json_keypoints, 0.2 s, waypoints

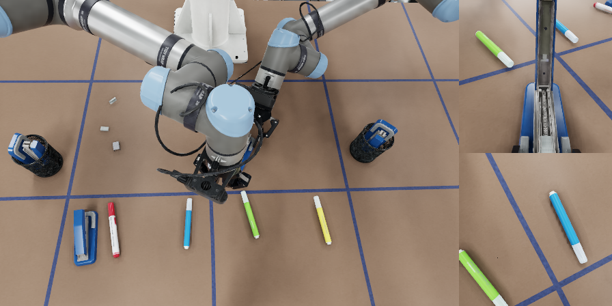R 617 13 121, 6 -3 -100, -45 -89 0, 18. L 446 100 17, 63 -32 -71, -46 -89 -1, 57. Camera 852 -10 807, -42 6 -91, 5 100 5
{"right": {"points": [609.4, 17.0, 240.9, 625.6, 29.9, 121.2, 608.4, -3.8, 121.2]}, "left": {"points": [370.7, 138.3, 101.9, 428.0, 65.4, 16.5, 463.7, 133.8, 16.9]}}

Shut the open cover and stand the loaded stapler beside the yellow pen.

{"right": {"points": [607.3, 17.8, 210.9, 622.6, 23.4, 91.4, 611.6, 1.9, 91.5]}, "left": {"points": [370.7, 138.3, 101.9, 437.2, 83.1, 16.5, 454.5, 116.3, 16.7]}}
